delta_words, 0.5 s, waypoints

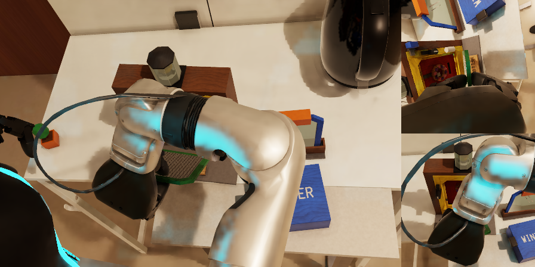R -170 549 242, 30 81 51, -30 59 -75, 4, tips -28 80 123, -24 92 119, -56 44 54. L -413 539 285, 28 94 -22, 59 1 81, 27, tips 7 67 131, 3 101 133, 43 41 59. Camera 708, -17 86 48, 98 20 0

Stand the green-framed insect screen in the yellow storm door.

R right 2 down 9 away 9 tipaway 4 ccw 1 tipright 4 close 4t500500500i500501500m500500500 L right 0 open 7i500500500
